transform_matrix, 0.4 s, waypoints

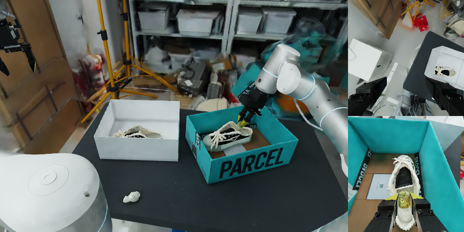R 945 -155 119, -20 34 -92, 88 47 -1, 20. L 714 721 425, 1 -3 -100, 46 -89 3, 84. Camera 64 5 830, 77 15 -63, 19 -98 0
right matrix: -0.431 0.881 -0.197 0.945 0.812 0.474 0.340 -0.155 0.393 -0.013 -0.920 0.119; gripper: 0.020
left matrix: 0.890 0.456 0.012 0.714 0.456 -0.889 -0.026 0.721 -0.001 0.029 -1.000 0.425; gripper: 0.084

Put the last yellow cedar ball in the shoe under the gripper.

right matrix: -0.429 0.873 -0.231 0.956 0.770 0.487 0.411 -0.176 0.472 -0.002 -0.882 0.105; gripper: 0.013
left matrix: 0.890 0.456 0.012 0.714 0.456 -0.890 -0.026 0.721 -0.001 0.028 -1.000 0.425
